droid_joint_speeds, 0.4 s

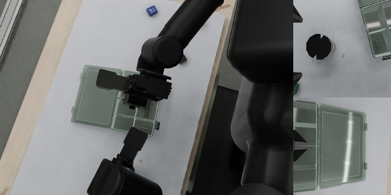R joints -25 -23 71 -99 -93 24 -74, 301 5 78, 33 4 -94, 11 -99 0, 1. L joints -61 64 -108 -135 0 64 -40, 243 239 127, 0 0 -100, -99 16 0, 83. Camera 176 216 1103, 7 -22 -97, -96 -29 0

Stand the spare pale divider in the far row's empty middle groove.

[0.08, -0.02, 0.07, -0.03, 0.25, -0.15, 0.07, 1.00, 0.00, 0.00, 0.00, 0.00, 0.00, 0.00, 0.00, 0.20]
